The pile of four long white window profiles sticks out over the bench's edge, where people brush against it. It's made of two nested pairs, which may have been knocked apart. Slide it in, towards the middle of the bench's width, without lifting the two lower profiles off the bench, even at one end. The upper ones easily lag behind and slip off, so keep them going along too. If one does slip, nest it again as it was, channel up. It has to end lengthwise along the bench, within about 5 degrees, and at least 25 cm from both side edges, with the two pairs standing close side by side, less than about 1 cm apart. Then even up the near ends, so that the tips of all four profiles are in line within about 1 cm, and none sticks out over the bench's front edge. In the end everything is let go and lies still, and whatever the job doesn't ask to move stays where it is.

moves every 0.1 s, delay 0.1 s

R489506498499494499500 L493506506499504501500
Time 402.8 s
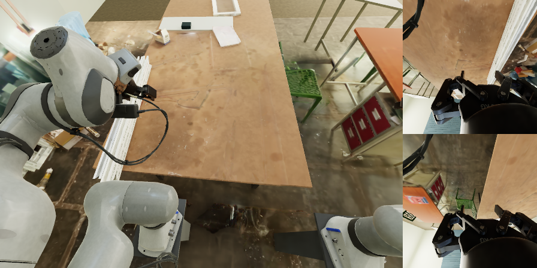C558 R661612343505588548401500510088e630570196 L442615366506589546400503508087e439570217

R479513496497488497500 L485513512499508502500
R464521493496482496500 L473523523498513502500
R459524492495479494500 L468528529497517503500
R456526491494478494500 L462532534496520504500
R456526492494478494500 L459533536496521504500
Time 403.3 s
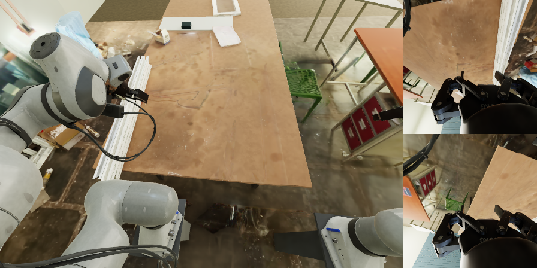C558 R646621340499591542402508481088e637572194 L431626375511591540405499530087e434561229

R457526493495477495500 L458533535497521504500
R456526493495477495500 L458533535497521504500
R456526493494477494500 L460533535496521504500
R456526493494477494500 L459534536496521504500
R456526494494478495500 L459534537497521504500
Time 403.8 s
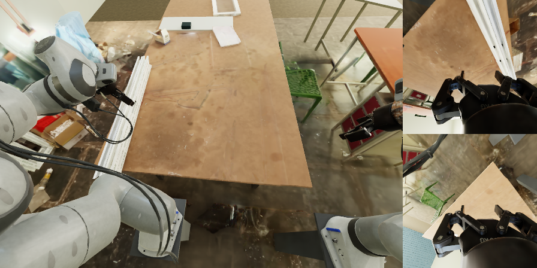C558 R624635336494595530421514440088e650569198 L409644392517594528424494565087e425548262

R456527494494478495500 L462534533497519503500
R474515497497487497500 L476520522498512502500
R474514497497487497500 L481511515497508502500
R486508497498490497500 L484513514499510500500
R470518494496487496500 L466524526499516503500
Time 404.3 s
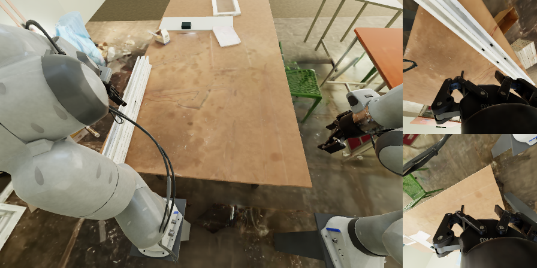C558 R607645333493598521445514418088e655559210 L394656403518596519443494582087e437548298

R464520496495481495500 L465536538497520504500e521545591
R454527492494477494500 L458537538496522503500e486548574
R454526494494477495500 L455529535497522502500
R457525494494478495500 L461529535496521503500
R458524494494479495500 L469529532497517503500
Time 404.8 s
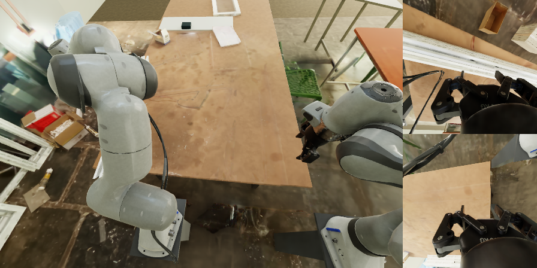C558 R588657329497599510480509402088e652549230 L374673419515599507478496597087e445567335

R459524495495480494500 L472524527498514503500
R468519495496483495500 L479514518498511502500
R475514496497487496500 L484511514498508501500
R483509498497491498500 L488510511498506501500
R486508498498493498500 L489509509499505501500
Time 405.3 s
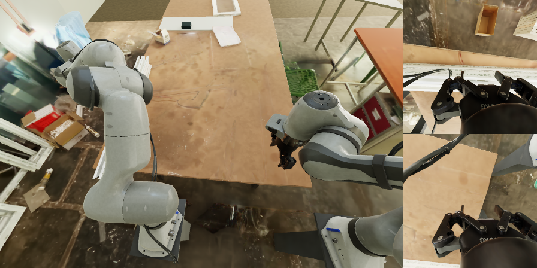C558 R571667327504600502512501401088e640543249 L362683430512599500499500600087e435585347

R493504499499496499500 L495504505
R498501500 L499501502e495500499
Le497496497
hold
hold
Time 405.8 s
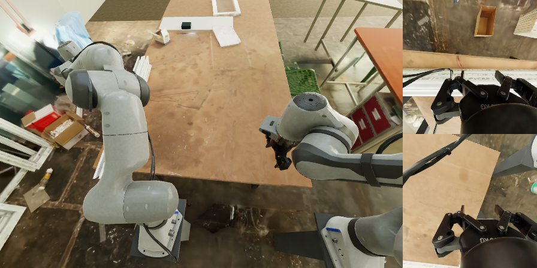C558 R568669326505600501516500401088e638543252 L360685432511599499503500600087e432588348

hold
hold
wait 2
L502515501
L505530502
L506535502
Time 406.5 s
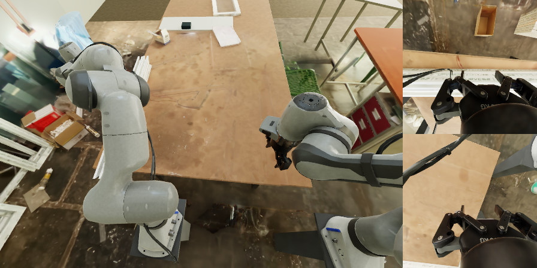C558 R568669326505600501516500401088e638543252 L361688432511599499503501600087e432589348

L507532503
L508528502
L507528502
L508526502e498508503
L509519502e499504501
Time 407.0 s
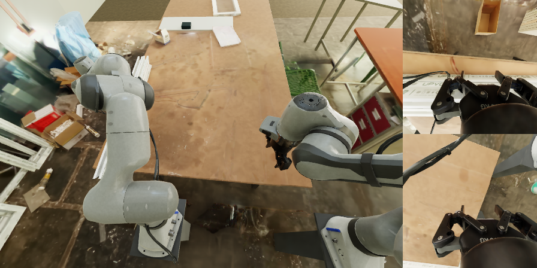C558 R568669326505600501516500401088e638543252 L365705432511599499503501600087e433595351

L512509501
L514504499
L517500500
L518499499
L529500499
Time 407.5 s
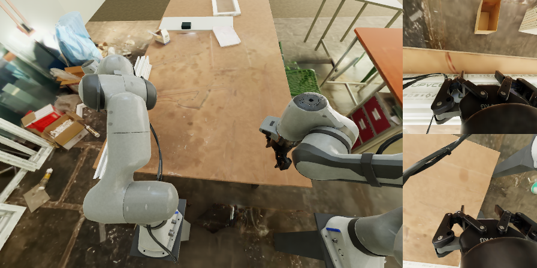C558 R568669326505600501516500401088e638543252 L370709433509600500503500600087e436594352

L535500500
L541500500
L543501499
L529501499
L530501499500501498500e509489495
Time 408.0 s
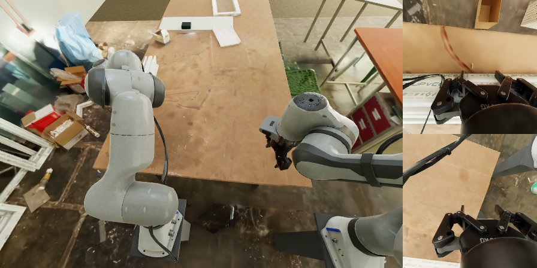C558 R568669326505600501516500401088e638543252 L385709433510600499503500600087e443589350

L534500499e509487494
L532500499
L537500499
L536501500
L529500499
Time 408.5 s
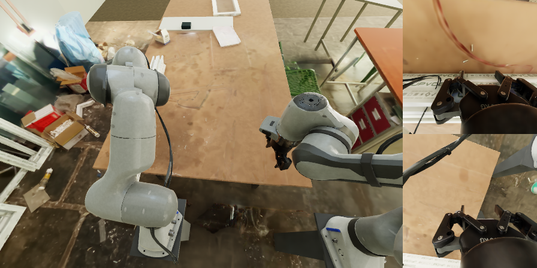C558 R568669326505600501516500401088e638543252 L397709432510599499504500600087e449584348

L534500499
L534501499500501499500
L528500499
L534500500
L535500499
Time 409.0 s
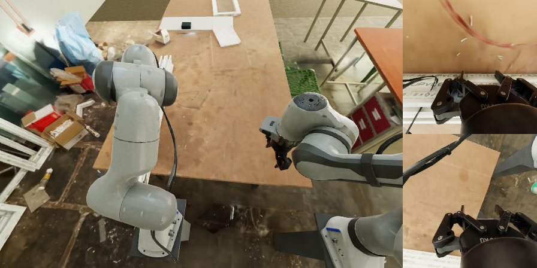C558 R568669326505600501516500401088e638543252 L411709432510599499506500600087e455581346

L529500499e505492494
L535500499e507491493
L536500499
L528500499
L535500499500501499500
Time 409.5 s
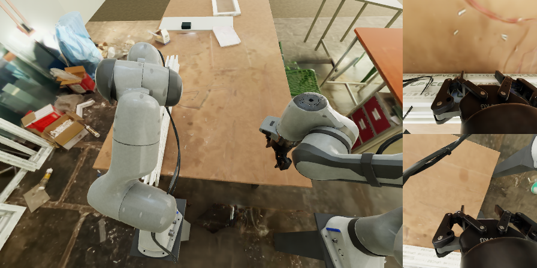C558 R568669326505600501516500401088e638543252 L426709432510599499505500600087e459578343

L535500499
L529500499
L533501499e507496496
L546500499
L535500499
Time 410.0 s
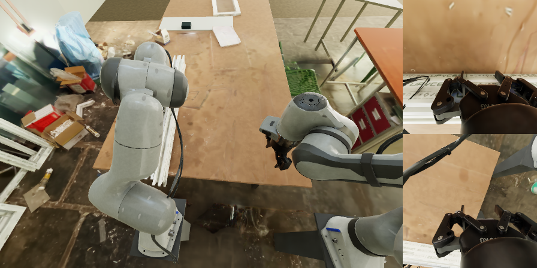C558 R568669326505600501516500401088e638543252 L437709432510599500506500600087e463577341

L528500499
L529500499500501499500
L529500499
L537500498
L535501498
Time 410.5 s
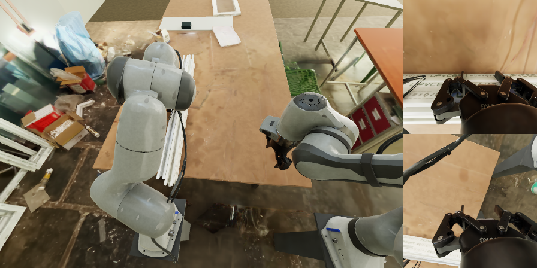C558 R568669326505600501516500401088e638543252 L452709432510599500508500600087e468576339

L526500499
L532500499
L536500499
L528500500
L530499500e504499498
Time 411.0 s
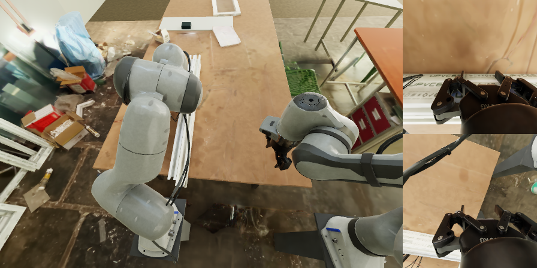C558 R568669326505600501516500401088e638543252 L464709431510599500508500600087e472576337

L530500500499501499500e503500499
L527500500
L533500500e508501497
L546500500
L532500500
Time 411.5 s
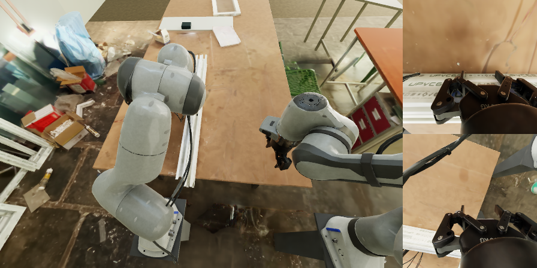C558 R568669326505600501516500401088e638543252 L473709431510600499509500600087e474576336

L548500500e512503497
L561500500
L564501499e517505495
L567500500
L581501499500500498500e523508495
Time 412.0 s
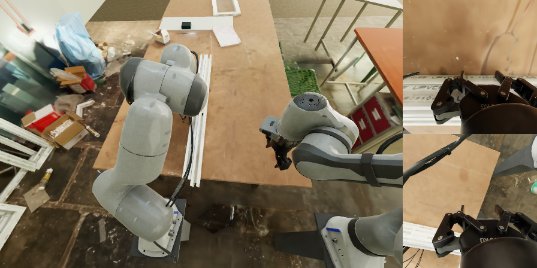C558 R568669326505600501516500401088e638543252 L478709431510599498509501600088e476576336

L572500500
L520503498
L496501504
L523498502
L539500497
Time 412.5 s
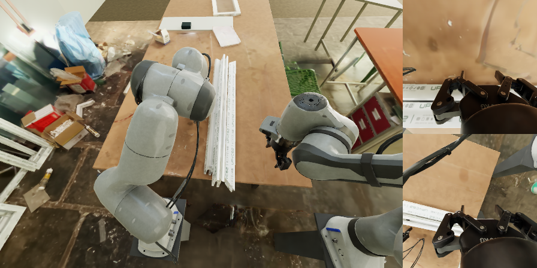C558 R568669326505600501516500401088e638543252 L500708431512599499509500600088e481578335

L524503499
L517502502e504506502
L527501501500501501500
L524500499
L516500499
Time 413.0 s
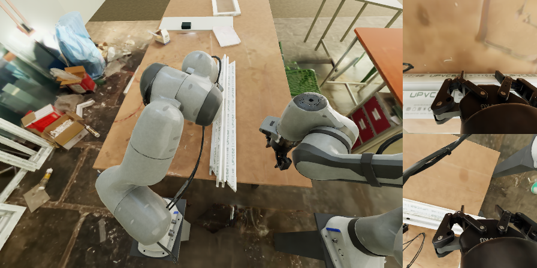C558 R568669326505600501516500401088e638543252 L512709431510599499510500599088e486580334

L508500499
L510501500
L513501499
L515500499
L515500499
